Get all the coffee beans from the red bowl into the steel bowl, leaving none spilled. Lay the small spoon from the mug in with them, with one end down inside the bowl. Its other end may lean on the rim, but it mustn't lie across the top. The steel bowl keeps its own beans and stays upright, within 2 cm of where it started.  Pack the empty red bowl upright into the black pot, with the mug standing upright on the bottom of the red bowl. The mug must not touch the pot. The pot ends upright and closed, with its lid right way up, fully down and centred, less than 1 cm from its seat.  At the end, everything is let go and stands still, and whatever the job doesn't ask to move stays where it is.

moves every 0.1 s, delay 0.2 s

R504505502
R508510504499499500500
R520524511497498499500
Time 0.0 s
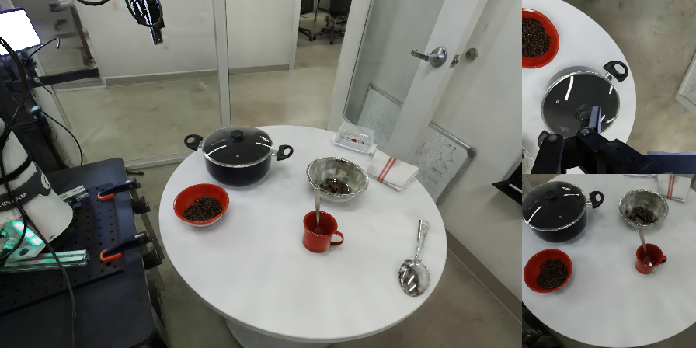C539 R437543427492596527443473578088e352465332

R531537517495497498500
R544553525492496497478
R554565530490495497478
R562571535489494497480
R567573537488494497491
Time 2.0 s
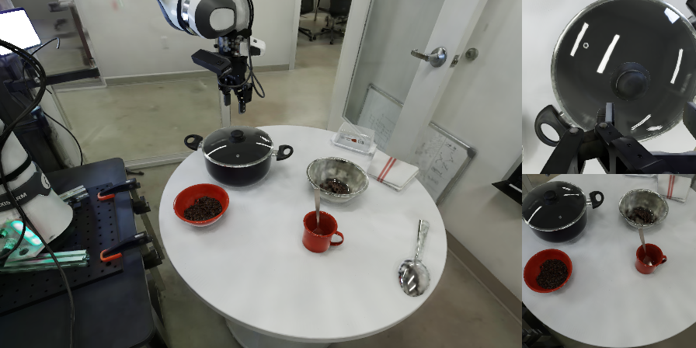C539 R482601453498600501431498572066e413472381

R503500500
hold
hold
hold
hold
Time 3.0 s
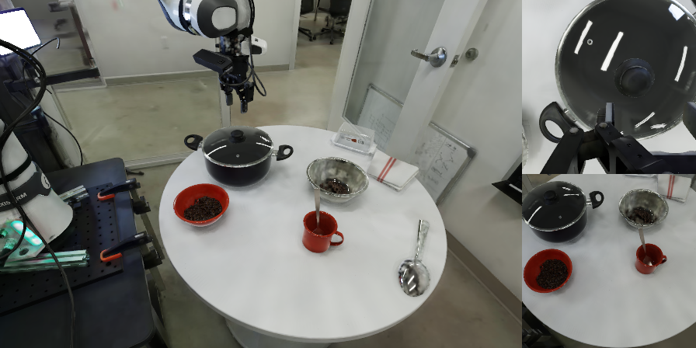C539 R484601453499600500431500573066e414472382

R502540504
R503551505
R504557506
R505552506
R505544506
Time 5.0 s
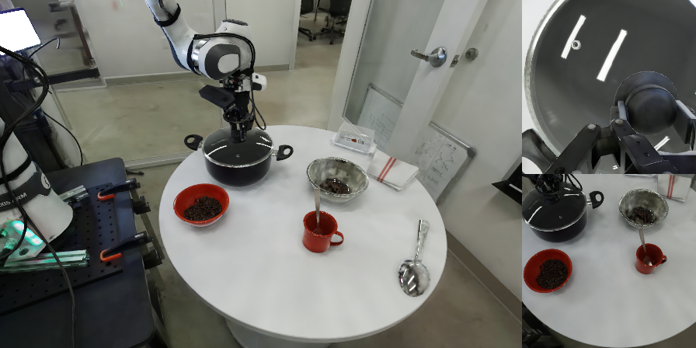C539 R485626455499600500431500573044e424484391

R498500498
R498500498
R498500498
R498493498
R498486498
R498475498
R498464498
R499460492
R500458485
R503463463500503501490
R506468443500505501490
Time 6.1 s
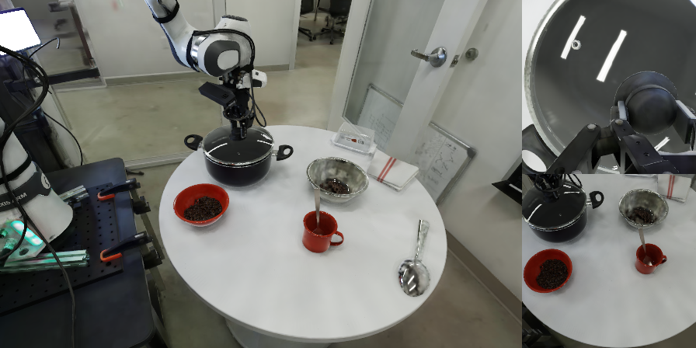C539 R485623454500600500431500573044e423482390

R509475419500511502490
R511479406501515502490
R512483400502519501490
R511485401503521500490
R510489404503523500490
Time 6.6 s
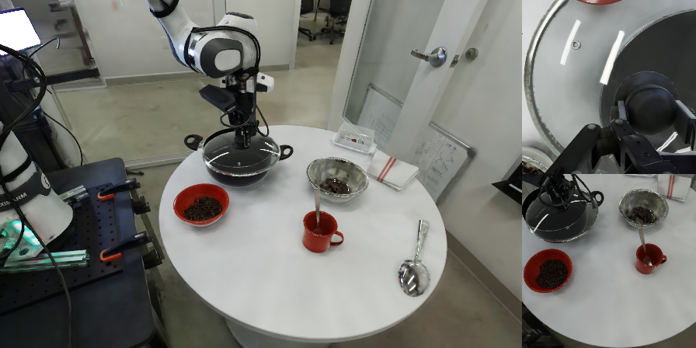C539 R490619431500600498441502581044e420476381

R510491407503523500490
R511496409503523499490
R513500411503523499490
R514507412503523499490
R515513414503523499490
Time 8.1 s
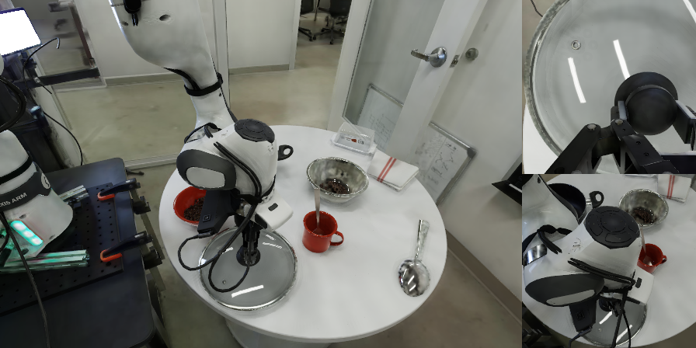C539 R498647352498600497501503600044e440486360

R514509503503500499490
R513509503503500499490
R513505504503500499490
R511503504503500499490
R509503504503500499522
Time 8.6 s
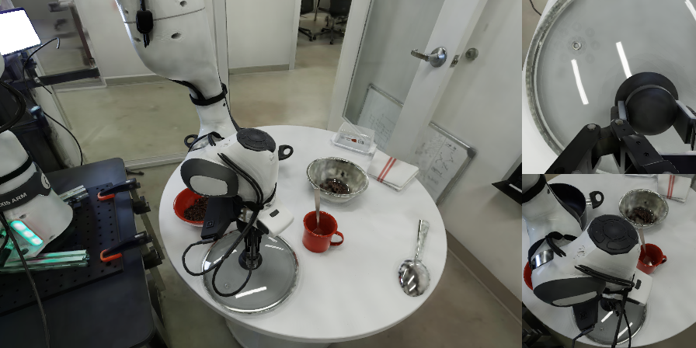C539 R499651352499600498501503600045e443490360

R506502504503500499522
R506502504503500499522
R505502504503499500515
R504502504503499500506
R504502504
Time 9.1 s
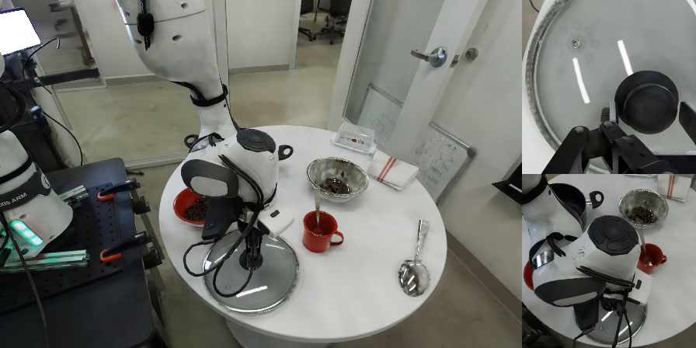C539 R500652353499600498501502600063e443490360

R504502503
R504502503
R505501502
R504501501
R503501501
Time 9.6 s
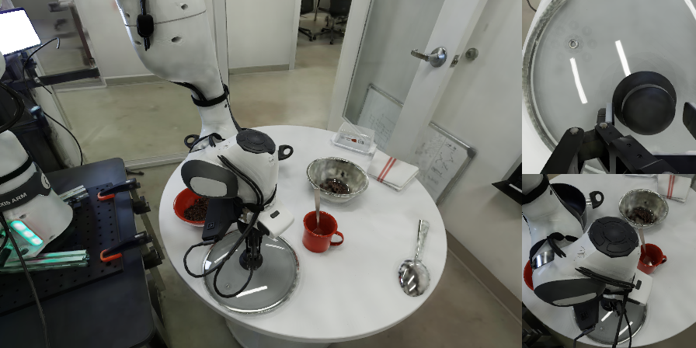C539 R500652353499600499500501600066e443491359

R501501501
hold
hold
hold
hold
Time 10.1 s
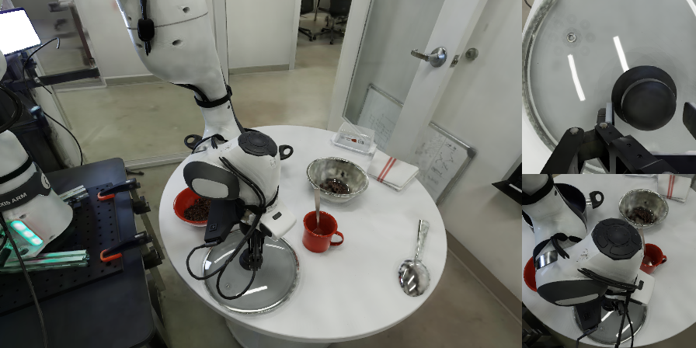C539 R501652353500600500500500600066e443491358

hold
R499492500
R499485500
R497469503
R494453506
R478446525497497500500
R459445543495494499500
R440454563492490499500
R427463574490487498500
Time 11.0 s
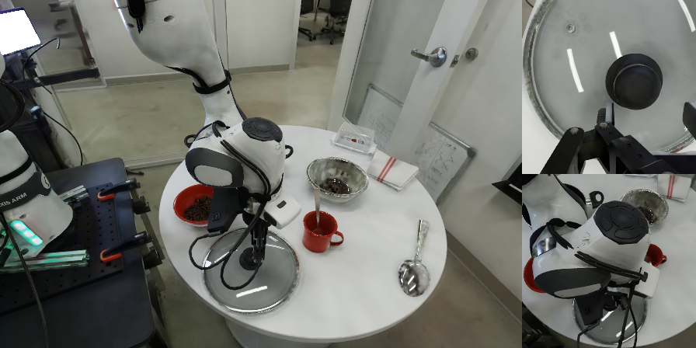C539 R502644356500600500498500600066e438486361

R422472577489485497470
R423477576489485496469
R426482574490484495472
R430485573490484495482
R435487568491485495492
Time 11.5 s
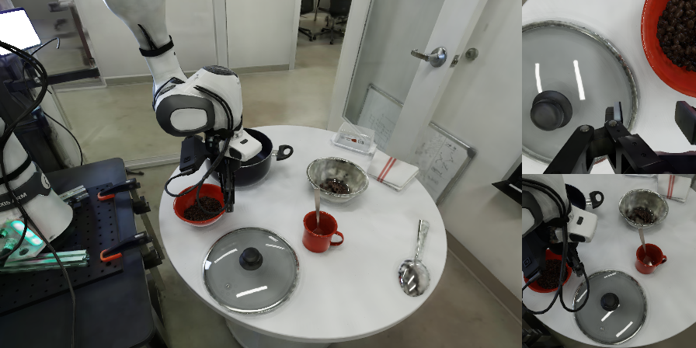C539 R480634385502599487479513597048e419475381

R438489564491486496500
R448490552492489497500
R458491542493491497500
R473491527495494498500
R485491517497496498500
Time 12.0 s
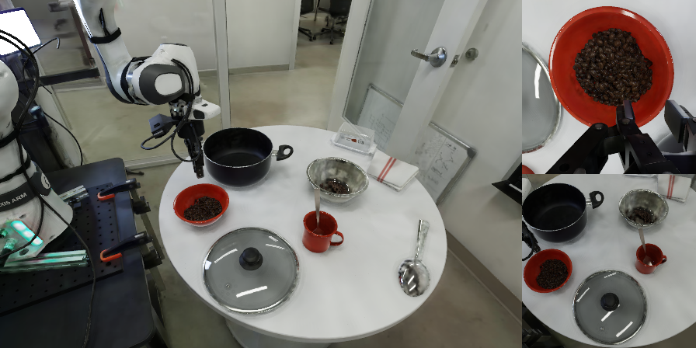C539 R456633413509597477461525589035e400473395

R495492506498498498500
R500493500
R501494498
R501494498
R500494498
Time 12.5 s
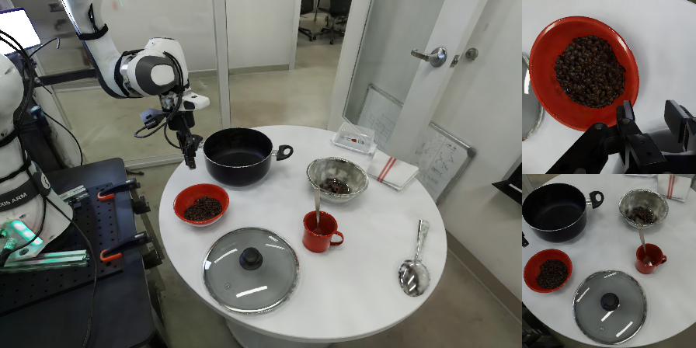C539 R450632419511596475457528586035e394473397

R499494499
R498495500
R497496500
R498498500
R498499499
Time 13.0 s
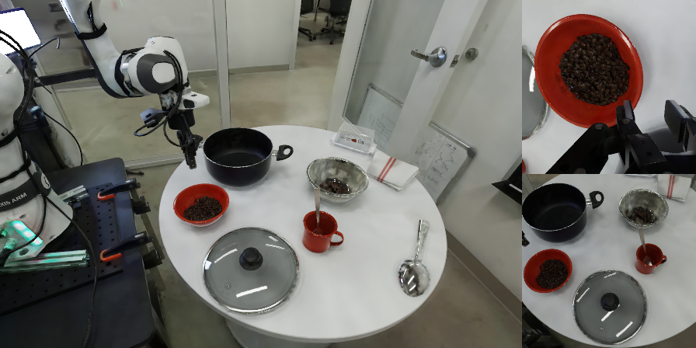C539 R451631419513596473457530585035e394472396

R498500498
R498501498
R498501498
R499501499
hold
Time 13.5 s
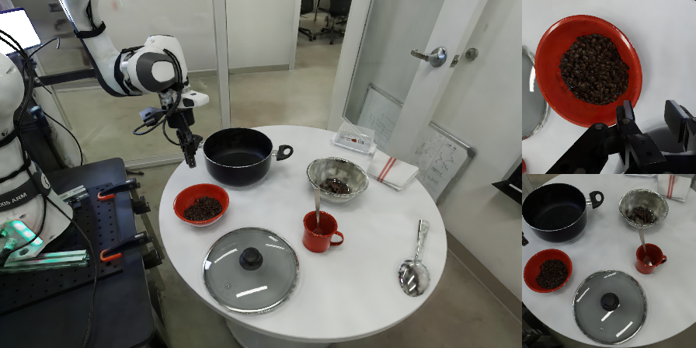C539 R451630419513596473457529586035e394472396

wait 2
R500507498
R500514496
R502532492
R505549488
R508558486
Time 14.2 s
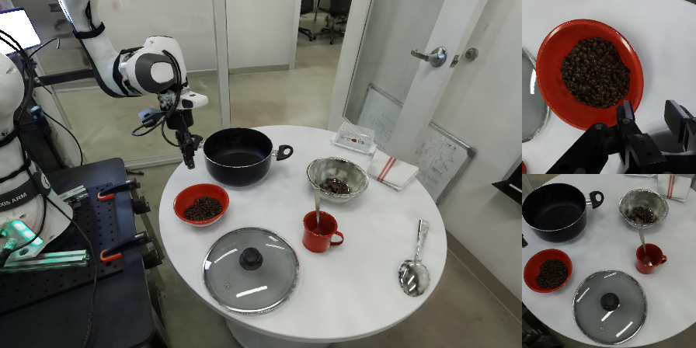C539 R450631418512596473457529586035e394473397

R510561485
R511552489
R511542495
R511529501
R509520504
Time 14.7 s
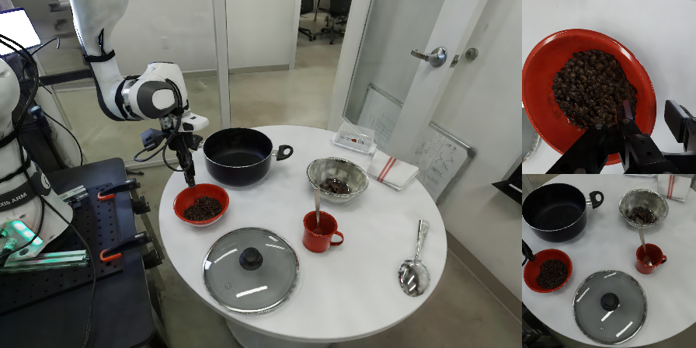C539 R450645412512596474458529586035e400481406

R507514505
R506512505
R505511504501500500465
R505511502500500500465
R504509500500500500467
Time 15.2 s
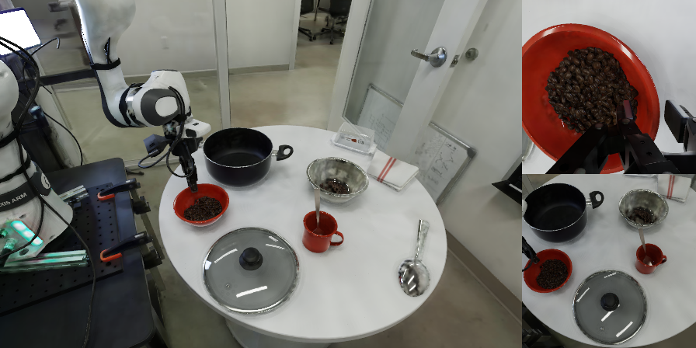C539 R452649412513596474458529586033e402486409

R502506500500499500477
R501502500500500500487
hold
hold
hold
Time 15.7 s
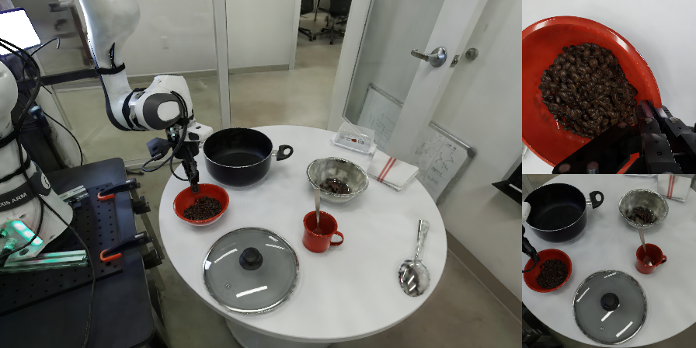C539 R453652412513596474458529586004e403488411

R502494500
R505488500
R510479499
R513469498
R520453498
R523440498
R534433506501498502496
R542431513502497502496
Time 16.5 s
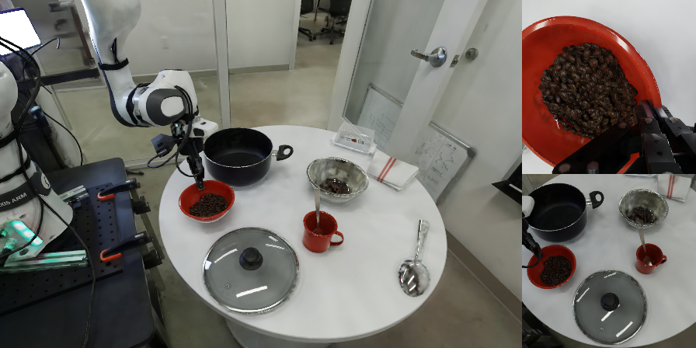C539 R458647413514596474458529586004e403485408

R550437522504495502496
R557444526505493502496
R562453529506492502496
R562461532507492503496
R562467536507492503496
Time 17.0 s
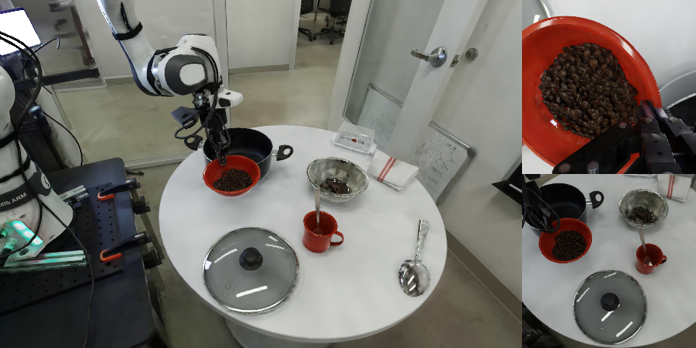C539 R478627420515597481454524585004e405476396

R563471539508492503496
R565477542507492503496
R567483543507492503496
R569488545507491503496
R570492546507491503496
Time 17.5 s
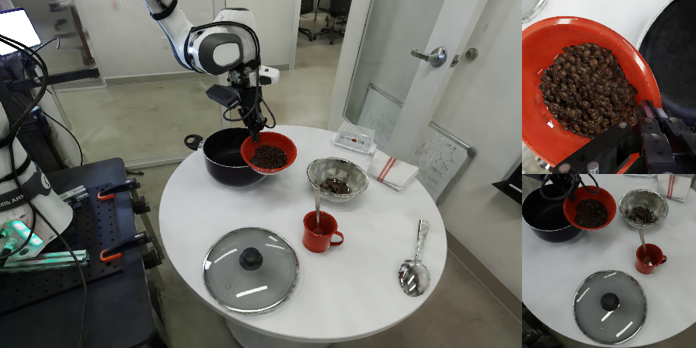C539 R504613435514599496444512582004e416479391

R571496547507491503496
R572499549507491503496
R572505550507492503496
R571511550507492502496
R561520544506492502496
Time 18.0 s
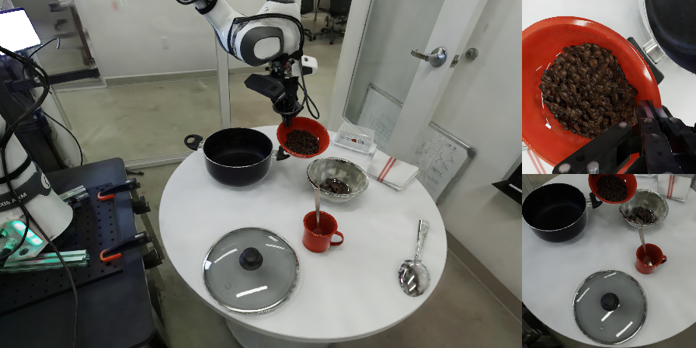C539 R527610449512599507436503577004e429490393

R551527538505493502496
R534528528504495502496
R522524520503496501496
R511514514501497501496
R505504511
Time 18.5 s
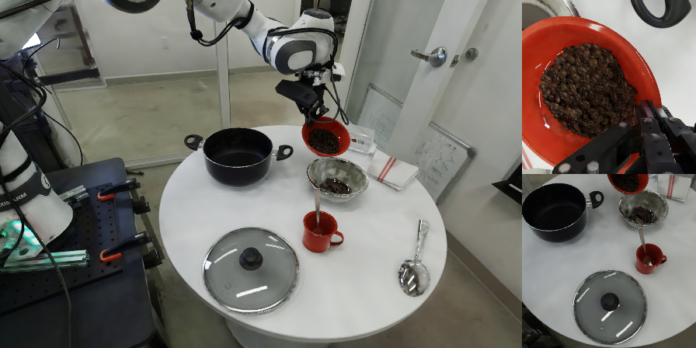C539 R546619460510598517431495572004e442511394

R501497509
R499495507
R498495505
R497497504
R498498503
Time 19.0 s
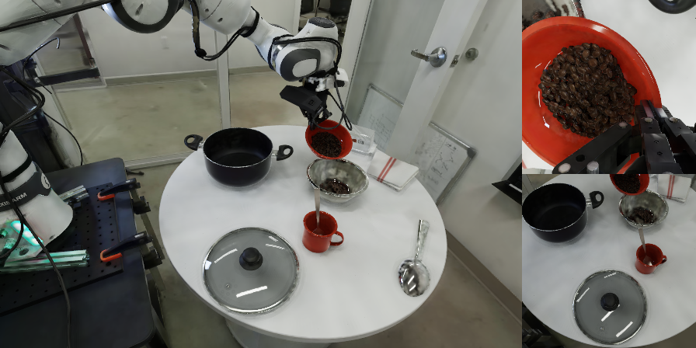C539 R548621462510598518430494571004e444516395

R498500503
R499501502
hold
hold
R501500498
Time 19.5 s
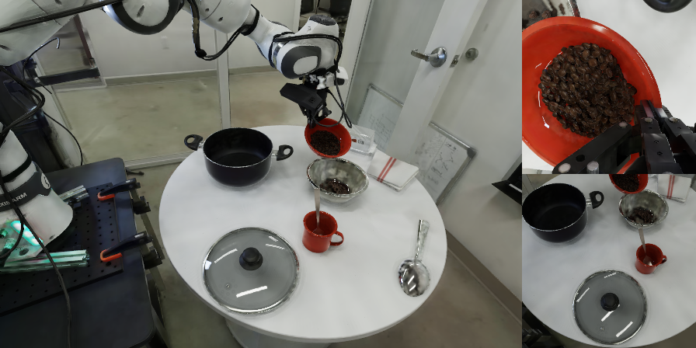C539 R547620463508598518429493570004e444517395

R501499497
R501499497
R500499498
hold
hold
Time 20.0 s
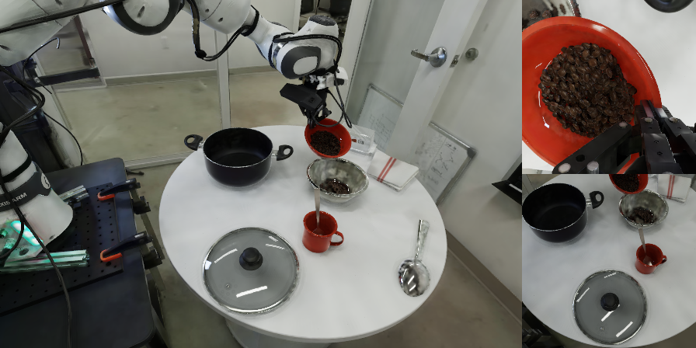C539 R548620463508598517429494570004e444517395

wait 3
R502498499503503501496
R504496500506506502496
R512490500513513505496
R520484501521519508496
R528479498527524510496
R533477495531526510496
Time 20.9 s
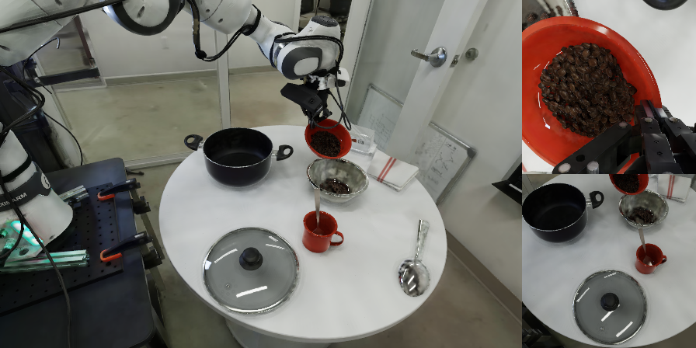C539 R549619463507597521434489574004e445517394

R534477491532526510496
R532479489532526509496
R527482488530523508496
R523486487528521506496
R517490486526519505496
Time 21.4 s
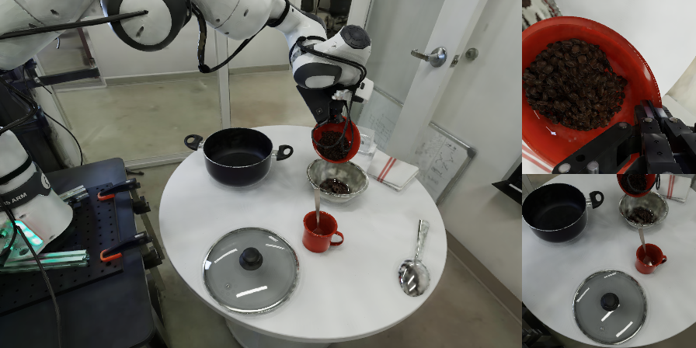C539 R560611459506585552463454580004e451518382

R513491485524517504496
R510492482523516504496
R509491480522516503496
R508492478522515503496
R507493476522515502496
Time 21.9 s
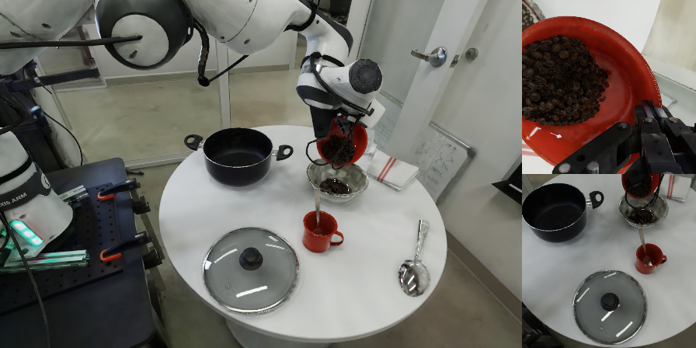C539 R567607453514566574484428568004e455518370

R505494474523515502496
R503495473523515501496
R501496472523515501496
R499496471522514500496
R497497471522514500496
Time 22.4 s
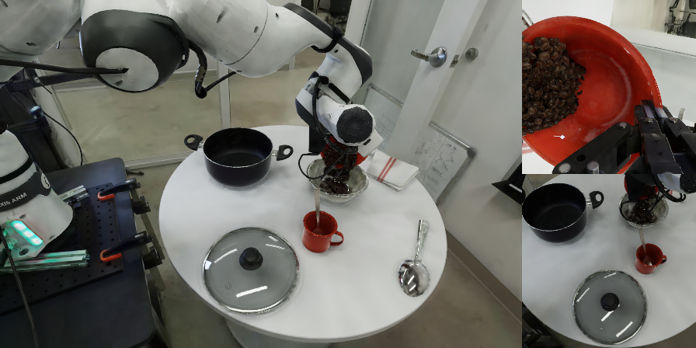C539 R570605444526543586498411546004e457519356

R495497471522513500496
R493497473523512499496
R491496474524511498496
R492496480520509497496
R493495485516508498496
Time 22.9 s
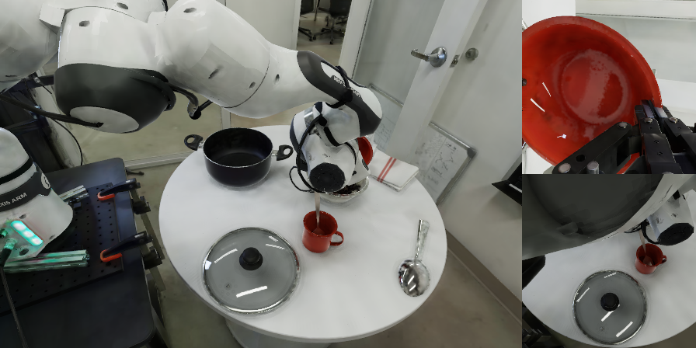C539 R570605432542516589503401517004e457524340

R495493493510505498496
R497491499506503499496
R498490503503502499496
R498490503
R498492502
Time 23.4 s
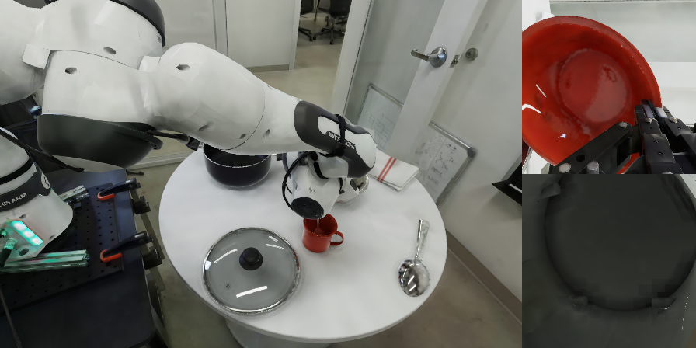C539 R568606428547504588502400504004e456529332

R498494500
R497495499
R498497498
R498498498
R499499499
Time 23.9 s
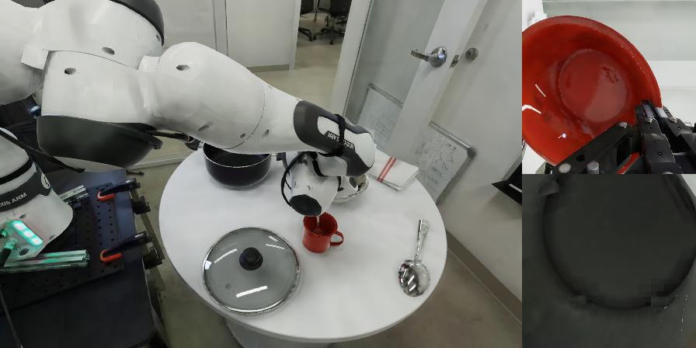C539 R568604429548502588502400502004e456529331

hold
hold
hold
hold
hold
hold
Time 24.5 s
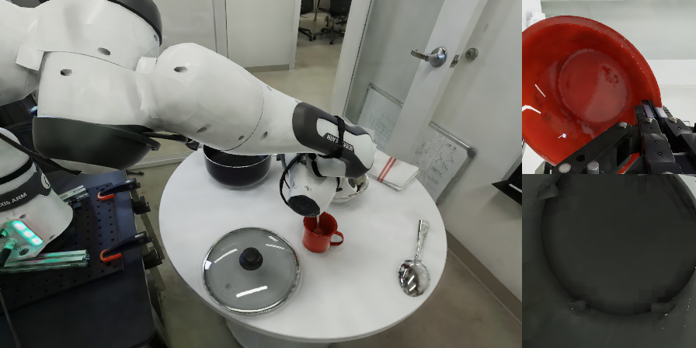C539 R568604428548502588501400502004e456529330

hold
hold
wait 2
R497496502497499501496
R495490503494498501496
R477482510485494503496
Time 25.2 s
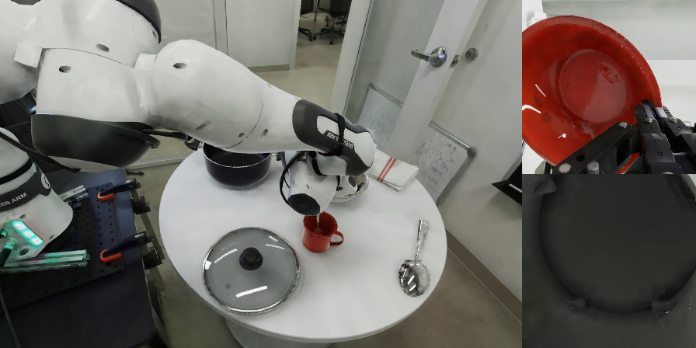C539 R568604428548503588502400503004e456527331

R461476517477491504496
R439476526468488505496
R423478532461485506496
R412485533457484507496
R408491532456484507496
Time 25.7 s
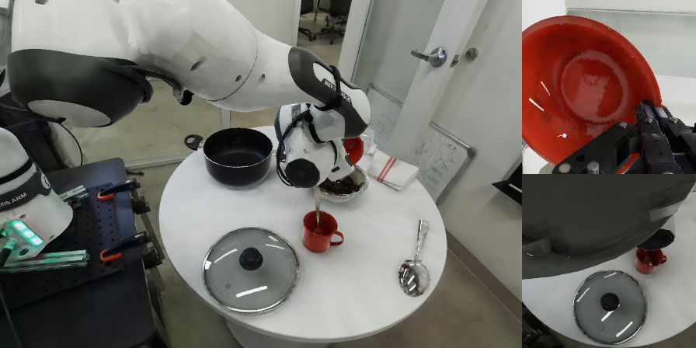C539 R559599434542523588503403524004e453513336

R408497528456484506496
R410501525456485506496
R411505524456485506496
R415507523458487505496
R435505515469491504496
